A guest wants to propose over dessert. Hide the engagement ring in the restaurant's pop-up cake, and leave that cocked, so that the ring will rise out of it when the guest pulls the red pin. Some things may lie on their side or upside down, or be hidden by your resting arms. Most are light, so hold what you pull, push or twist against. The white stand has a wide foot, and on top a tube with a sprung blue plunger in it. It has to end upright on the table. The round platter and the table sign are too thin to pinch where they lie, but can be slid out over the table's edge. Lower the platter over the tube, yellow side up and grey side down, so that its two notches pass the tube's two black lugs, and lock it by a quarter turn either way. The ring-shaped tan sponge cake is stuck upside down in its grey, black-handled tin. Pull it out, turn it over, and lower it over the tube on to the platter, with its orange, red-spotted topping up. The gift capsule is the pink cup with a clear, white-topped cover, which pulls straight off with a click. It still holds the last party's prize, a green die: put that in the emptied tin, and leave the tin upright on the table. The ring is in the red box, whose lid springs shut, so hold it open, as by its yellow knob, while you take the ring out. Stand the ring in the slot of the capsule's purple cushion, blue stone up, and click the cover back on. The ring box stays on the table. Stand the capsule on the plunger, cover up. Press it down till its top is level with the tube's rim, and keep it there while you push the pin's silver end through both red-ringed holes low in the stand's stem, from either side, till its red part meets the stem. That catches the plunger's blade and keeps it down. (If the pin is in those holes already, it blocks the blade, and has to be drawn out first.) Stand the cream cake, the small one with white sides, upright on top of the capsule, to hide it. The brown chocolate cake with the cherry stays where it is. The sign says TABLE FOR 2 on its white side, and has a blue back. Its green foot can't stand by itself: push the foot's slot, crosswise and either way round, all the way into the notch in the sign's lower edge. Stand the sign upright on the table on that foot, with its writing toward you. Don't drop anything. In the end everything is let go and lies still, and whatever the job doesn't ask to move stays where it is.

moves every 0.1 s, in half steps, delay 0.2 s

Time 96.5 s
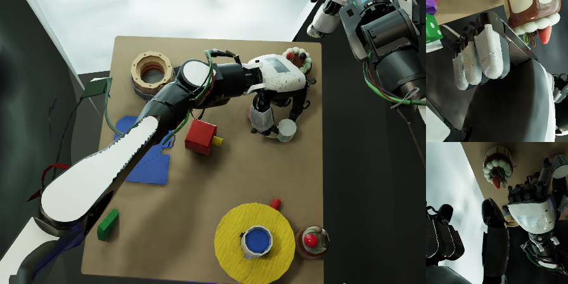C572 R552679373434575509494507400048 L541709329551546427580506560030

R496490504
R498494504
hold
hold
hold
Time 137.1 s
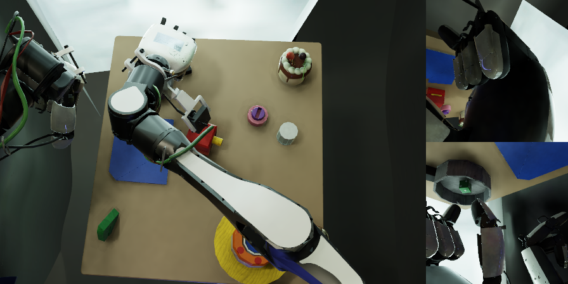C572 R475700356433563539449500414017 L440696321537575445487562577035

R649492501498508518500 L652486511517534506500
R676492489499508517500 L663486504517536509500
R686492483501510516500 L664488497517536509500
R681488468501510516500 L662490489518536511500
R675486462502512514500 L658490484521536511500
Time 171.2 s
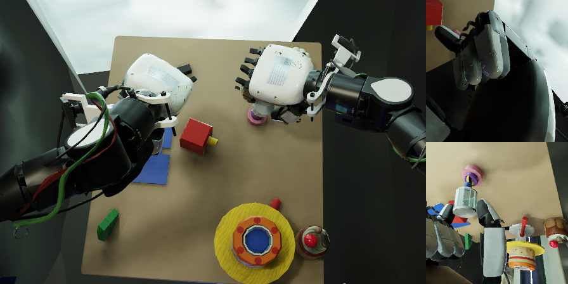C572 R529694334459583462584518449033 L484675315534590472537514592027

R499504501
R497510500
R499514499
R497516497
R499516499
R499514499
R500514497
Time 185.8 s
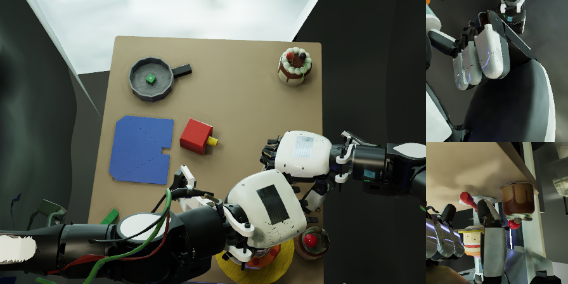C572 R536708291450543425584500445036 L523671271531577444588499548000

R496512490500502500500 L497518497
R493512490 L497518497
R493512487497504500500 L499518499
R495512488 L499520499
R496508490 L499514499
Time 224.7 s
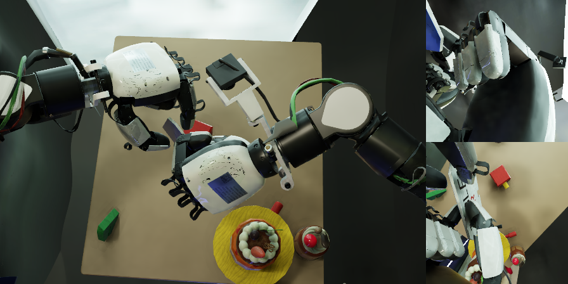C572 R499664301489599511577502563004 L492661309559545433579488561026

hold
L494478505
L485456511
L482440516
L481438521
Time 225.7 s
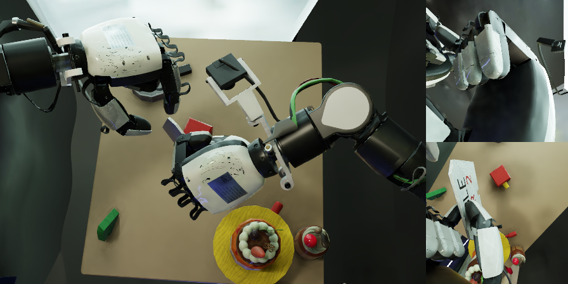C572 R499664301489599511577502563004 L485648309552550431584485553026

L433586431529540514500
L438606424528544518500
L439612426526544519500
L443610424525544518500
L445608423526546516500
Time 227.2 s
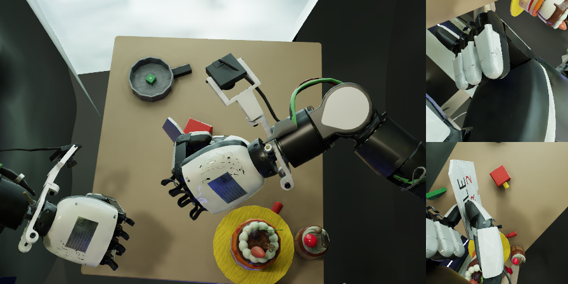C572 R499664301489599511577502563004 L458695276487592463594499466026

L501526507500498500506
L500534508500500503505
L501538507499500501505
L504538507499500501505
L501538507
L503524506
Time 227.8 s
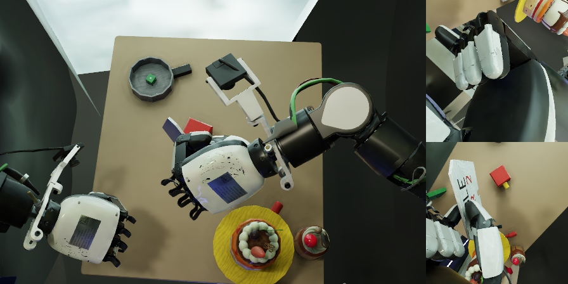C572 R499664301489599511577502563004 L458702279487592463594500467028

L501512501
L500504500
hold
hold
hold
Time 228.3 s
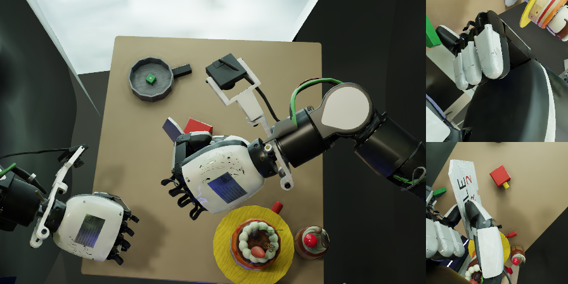C572 R499664301489599511577502563004 L458704279487592462594500467028

L500502500500500500470
L500500500500500500470
L500500500500500500481
L500500500500500500494
L501500501500500500494
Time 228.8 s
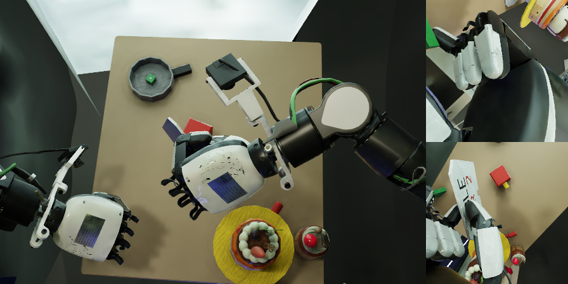C572 R499664301489599511577502563004 L458705279487592462594500467010

L500500500500500500494
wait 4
L500476500
L500454500
R507496504494504503500 L510442507495492494494
R514492509490510507500 L517442512489482488494
R519490515488512511500 L525456521481472482494
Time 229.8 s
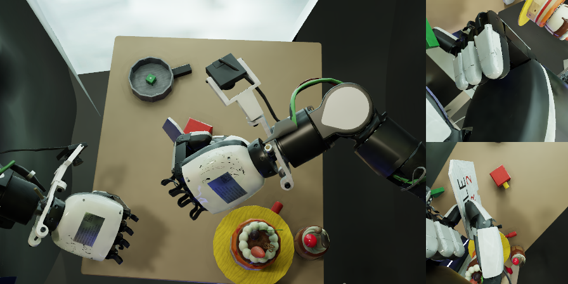C572 R499663301487599508578505562004 L459698279489590458596498471010

R523490516488514511500 L529466525472464479494
R526490519487516509500 L530478529467462476494
R525490518485516511500 L530486529464462476494
R525490518485514511500 L530492527464464476494
R525492518487514509500 L532494525464464476494
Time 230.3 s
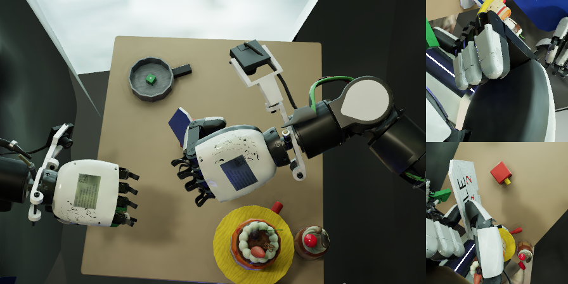C572 R502660304479598499583518554004 L466690285520577440597476502010

R522490518488514508500 L532494522463464475494
R521490516487514509500 L532494522463464475494
R521490516488514511500 L530494521461466476494
R522490518490512510500 L532492522461466476494
R523490516488512508500 L532492525463466475494
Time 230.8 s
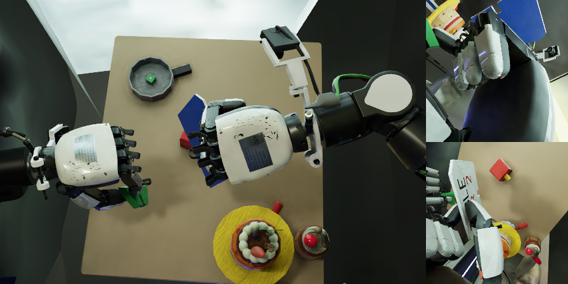C572 R506658307470595491585531542004 L474686292557547433582462543010

R521490516487512509500 L530494524461464473494
R519490515487514509500 L530496524461466473494
R519490515488514508500 L532498520461468473494
R521488516488512511500 L536496521463466472494
R522486518488512511500 L538496520461466470494
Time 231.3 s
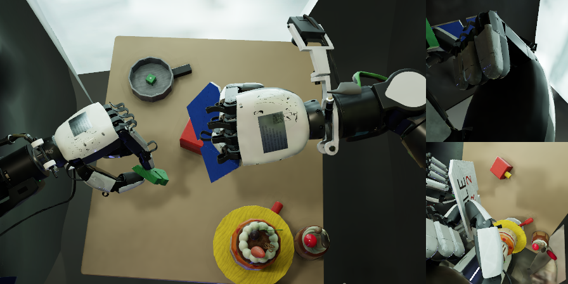C572 R510655311460590484586543528004 L481682302586507450550466580010

R523488516487514509500 L540496517462468468494
R521488516487514509500 L542498516463468469494
R521488516485512511500 L540496517463468469494
R523488516485514511500 L540492517463470466494
R525490518487514509500 L539484513470476471494
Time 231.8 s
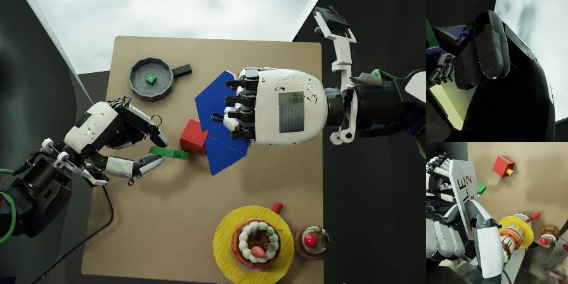C572 R514652314451585479584552516004 L487681309595475480517485597010

R525490518487514509500 L538480511474480475494
R517494512493508507500 L535472505485490487494
R511498506 L533466500495500494494
R506500500 L524468499
L514476501
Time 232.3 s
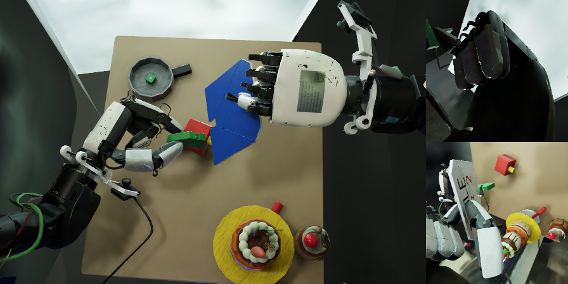C572 R518650317444580477581558504004 L495677312591459499501501600010

L504488502
L503492500
hold
L500496500
hold
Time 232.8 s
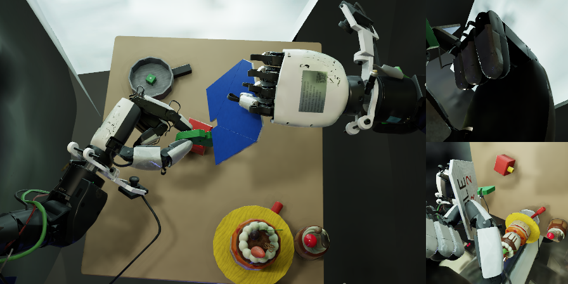C572 R518650317444580477581558504004 L496674313591458499502501600010

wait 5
L503494500508506500494
L508488500518512499494
L508486503521514499494
L504486510521512499494
L504494507514506501494
L501500507
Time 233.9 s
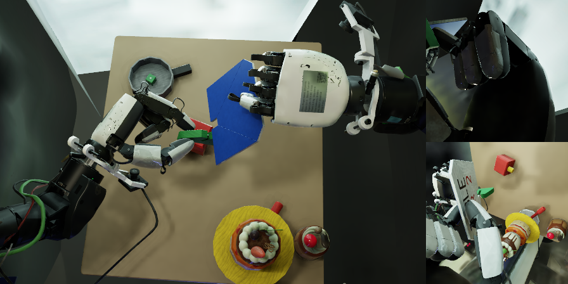C572 R518650317444580477581558504004 L498672312590459485511489599010

hold
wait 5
L500500503
L500500506499500501494
L501496504
L503490503
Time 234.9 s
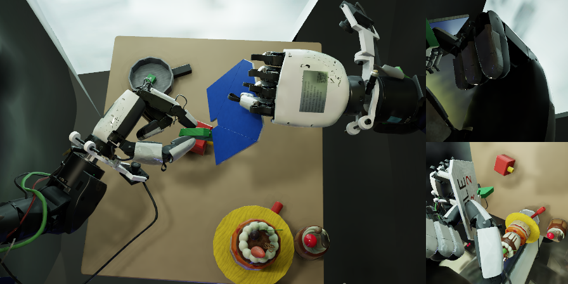C572 R518650317444580477581558504004 L498671313590459484511486598010

L506488503
L507488502
L504490499
L501494499
hold
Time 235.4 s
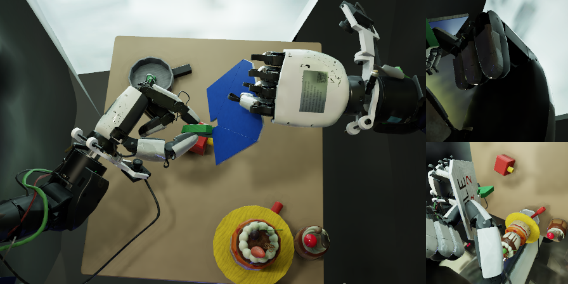C572 R518650317444580477581558504004 L499670314590459484512486598010

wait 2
L503492500
L508488500501502501494
L508488500
L508486500
L510484502501502499494
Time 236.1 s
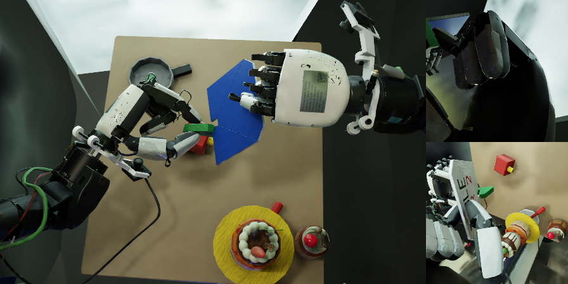C572 R519650317444579477581558504004 L500669314591461483512486598010

L508484500
L511480500
R496502498 L511478500503502497494
R497502497 L511478500504504496494
R496502496 L513476502503504494494
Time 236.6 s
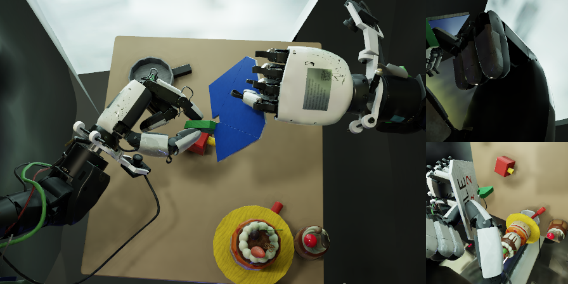C572 R519649318443579477581559503004 L501667315591463482513486598010

L511488509
L508492506
L505490509496496498494
L502490511490492498494
L501488507479486495494
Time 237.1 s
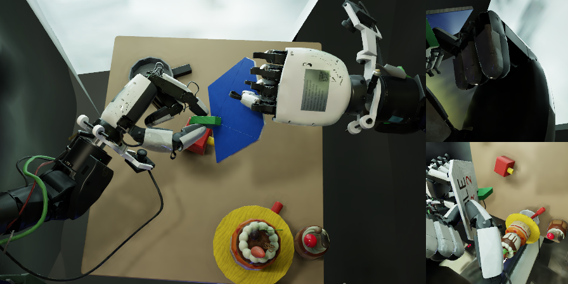C572 R519649318444580478581558503004 L502665316591463482514486598010

R497500494 L504488502473482495494
R496500496 L503486497470480495494
R497500497 L504484496470480495494
L509478495483490494494
L514474495
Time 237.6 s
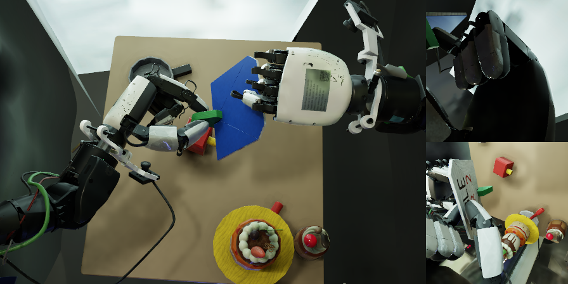C572 R519650318444580478581558503004 L503666317592461506498510599010

L516476496504502496494
L517474498504502496494
L517474498504504496494
L514482498
L507490496
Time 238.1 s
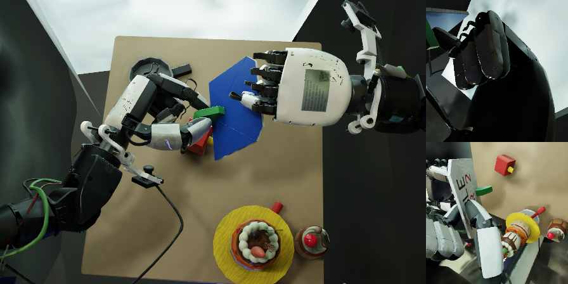C572 R519649317443579477581559504004 L504662317591460507497511599010

L503494494
L499498496503500497494
L496502496
L494504497
R503500503 L497504497
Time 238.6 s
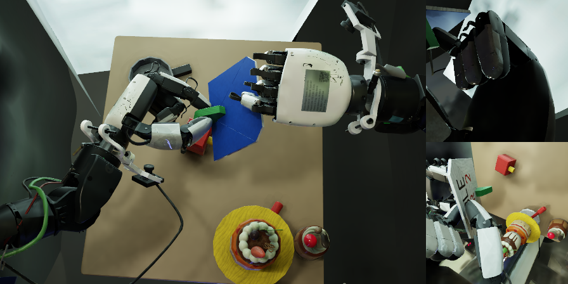C572 R518649317443579476581559504004 L504662317591459506497509600010

R503500503
R504500504
R506500503
R503498503
R501500501
L500500500500500500526
L500500500500500500526
L500500500500500500519
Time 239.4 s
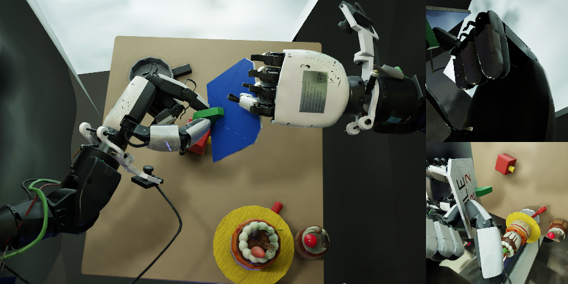C572 R518649317444579476581559504004 L503663317591459506497509600011

L500502500500500500512
R499496499 L500502500500500500508
R499496499 L500502500499500501506
L501502499499500501505
L500500500500500500505
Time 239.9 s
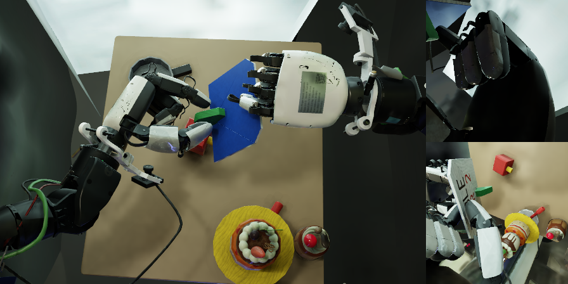C572 R518651317445580476582558504004 L503662317591459507497509600025

L500500500500500500505
L500500500500500500505
hold
L477492499
L456486500
R503504503499506499500 L442486502
R503506506497510497500 L435488506
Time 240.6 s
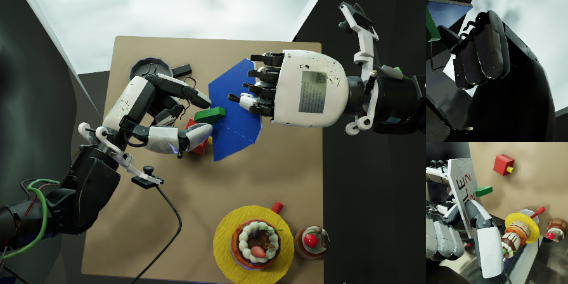C572 R518650317444580476581558504004 L502661315590457504500509600026

R508522514492528491500 L442492502500498506500
R513534523486542485500 L452498498498498507500
R516544526484552482500 L454500494497498508500
R516548526485556481500 L452502493498498510500
R516548523484556482500 L451502491498498510500
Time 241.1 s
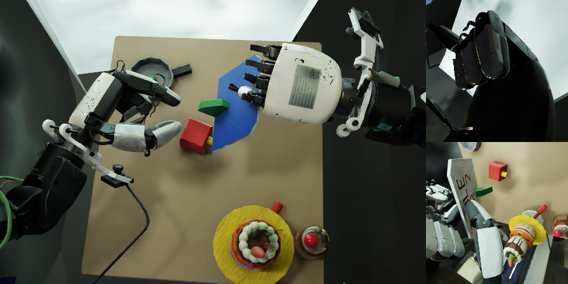C572 R520655322445582485583551478004 L490659316591460506498510599026

R515548519482556481500 L451502491498496510500
R515546519484556480500 L452504490497498511500
R514544517485554481500 L452502490497498511500
R512540513485554481500 L451502491497498511500
R510536510485554481500 L449502490497498511500
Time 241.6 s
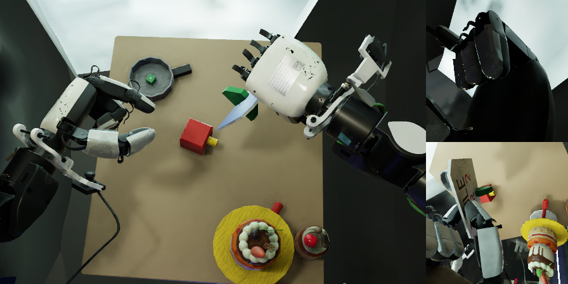C572 R527666329455589499567533433004 L480660313594466507497512599026

R508534509485552481500 L449502490497498511500
R505532509485550481500 L449502490497498511500
R505532509484550480500 L451502491498496513500
R503530509484552480500 L451502491498496513500
R504530510487550480500 L451502488497498511500
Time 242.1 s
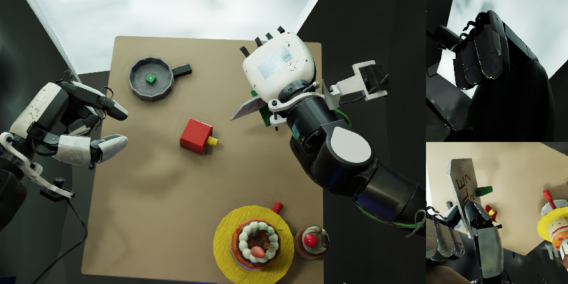C572 R532675331469595503532513406004 L470660310596474509495514599026

R503530509487546480500 L451502488495498513500
R500538506491532487500 L458502493498498513500
R496548501495518491500 L463498496498498510500
R497552500497506494500 L476500498500498506500
R501552499 L486500502
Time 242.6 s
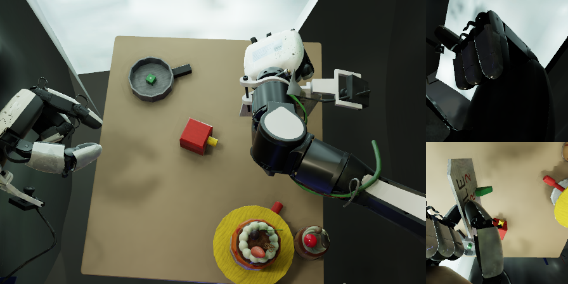C572 R534682333481598502500502400004 L462661307598481509494518598026

R500532500 L494500503
R500514500
hold
hold
hold
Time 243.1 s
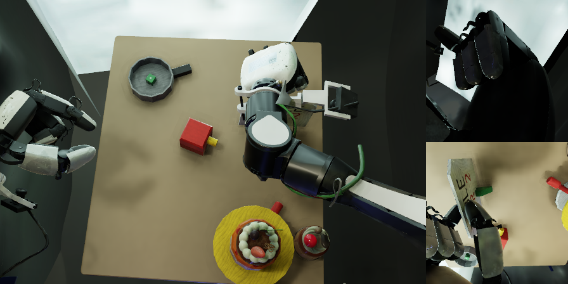C572 R535689332483598501498501400004 L460661307598482510493518598026

hold
hold
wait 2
R501506501
R501512501
R501512501
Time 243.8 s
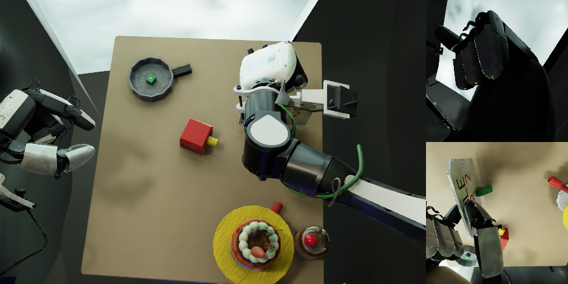C572 R535689333483599502499501400004 L460661307598483510493517598026

R500514500
R499514501499500499500
R500510500
R500512500
R500516500497500500500
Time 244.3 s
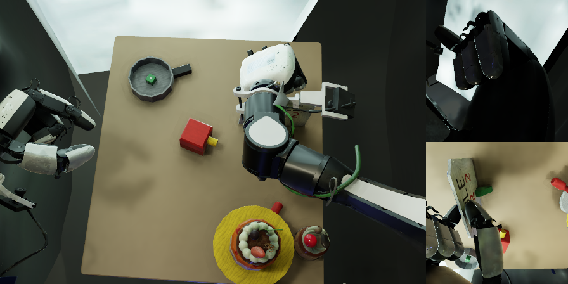C572 R535692333484599502498501400004 L460661307598483510493517598026

R500516497
R499512496
R500500500500500500500
hold
hold
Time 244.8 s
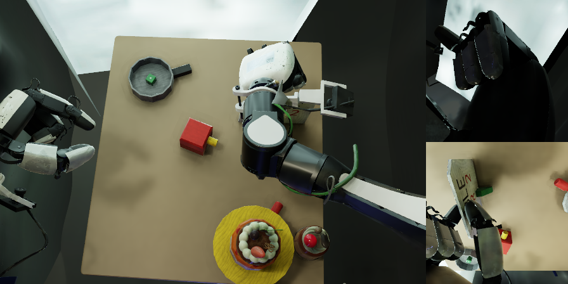C572 R535692334484599502499502400004 L460661307598483510493517598026

hold
R499502499499500501532
R499502499500500500532
R500502500500500500524
R501502499500500500515
R501500499500500500510
R500500500500500500507
R500500500500500500506
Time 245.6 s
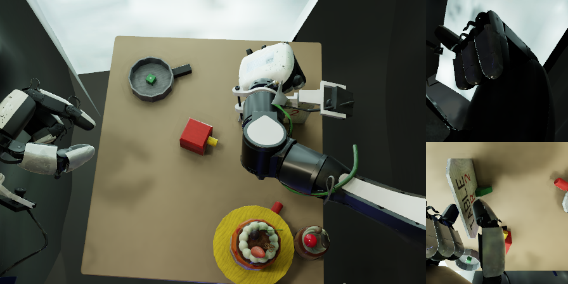C572 R535692334484599502499502400023 L460661307598483510493517598026

R500500500500500500505
R500500500500500500505
R500500500500500500505
R500500500500500500505
R489480500500500500505
R477462499500500500505
R465448500501500501505
R456442503
R470444498
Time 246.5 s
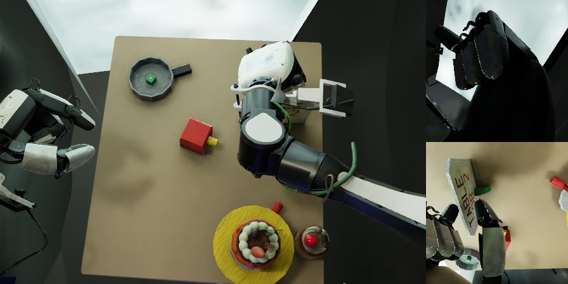C572 R533688334485599502498501400025 L460661307598483510493517598026

R487446495498496504500
R531450490497494508500
R573450484498494510500
R618450477497494511500
R641450472497494514500
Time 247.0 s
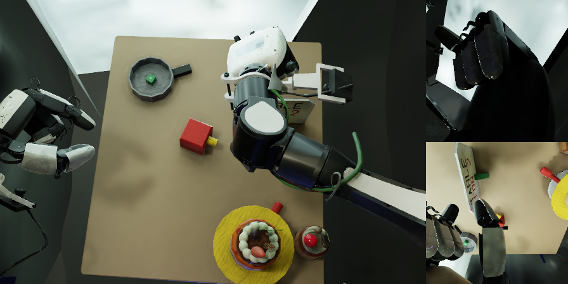C572 R532676331482598498505499400025 L460661307598483510493517598026

R648450468499496517500
R648452466502498517500
R627462469504500516500
R606470473505502514500
R563484482504504510500
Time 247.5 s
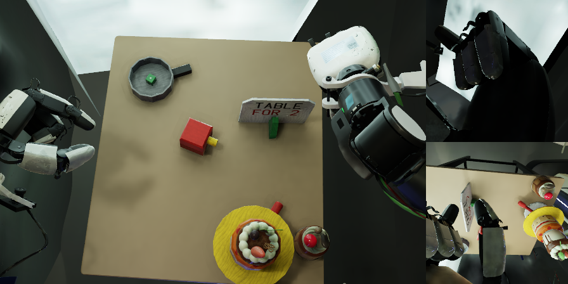C572 R564665324473596493514497401025 L460661307598483510493517598026

R526492492504504507500
R504498499
R496498498
hold
hold
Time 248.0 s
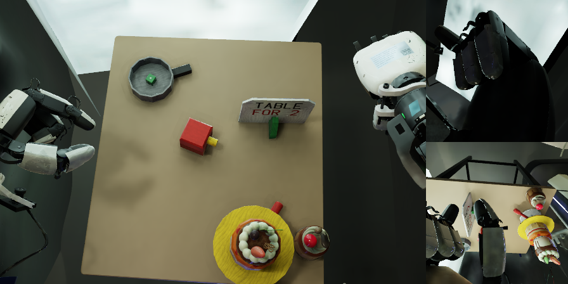C572 R569664322470595496513500401025 L460661307598483510493517598026

hold
hold
hold
hold
hold
